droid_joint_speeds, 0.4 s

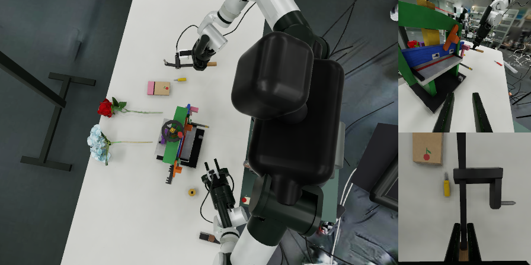R joints -70 -74 104 -88 -61 18 -48, 338 -362 75, 25 7 -96, 28 -96 0, 10. L joints -24 59 -85 -93 48 -44 101, 168 106 123, 47 -85 -26, -84 -52 17, 30. Camera 198 234 1250, 5 -22 -97, -98 -22 0

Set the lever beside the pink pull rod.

[0.27, -0.55, -0.23, -0.99, 0.92, 0.26, 0.39, 1.00, 0.00, 0.00, 0.00, 0.00, 0.00, 0.00, 0.00, 0.65]
